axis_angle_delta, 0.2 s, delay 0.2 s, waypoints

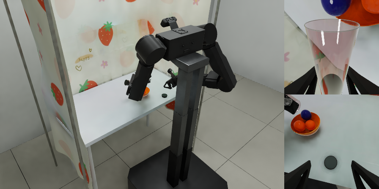R 396 -198 122, 74 21 -64, 27 -96 0, 75. L 554 29 133, 62 36 -70, -78 38 -50, 46. Base. Camera -768 884 1104, 67 -48 -56, -58 -81 0

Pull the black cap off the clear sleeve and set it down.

right position: -0.1 0.0 0.0; rotation: 0.82 -0.32 -0.48 0.8; gripper: 7.5
left position: -0.3 0.2 -0.4; rotation: 0.81 0.28 -0.51 0.6; gripper: 0.0
base: 0.0 0.0 0.0
